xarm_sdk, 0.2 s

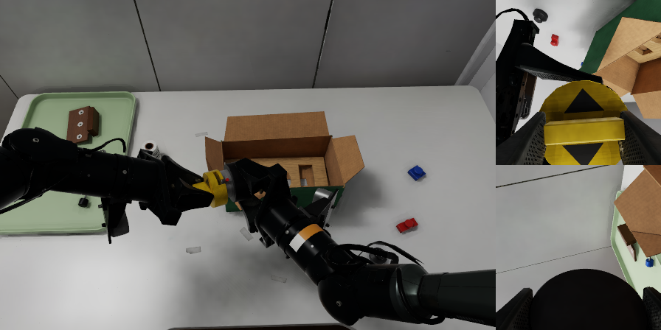R 278 -3 204, 81 57 -18, -24 5 -97, 62. L 251 64 220, 12 -80 -59, 83 41 -38, 40. Camera -1 -2 698, 53 -1 -85, -2 -100 0
right.set_servo_cartesian([278.1, -2.7, 204.4, -100.3, 10.1, -56.7])
right.set_gripper_position(528)
left.set_servo_cartesian([251.4, 64.0, 220.3, -147.4, 45.5, 140.5])
left.set_gripper_position(342)

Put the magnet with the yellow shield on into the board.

right.set_servo_cartesian([270.8, 10.3, 211.0, -99.5, 10.2, -54.1])
right.set_gripper_position(423)
left.set_servo_cartesian([247.7, 74.4, 221.9, -148.7, 45.0, 140.8])
left.set_gripper_position(237)
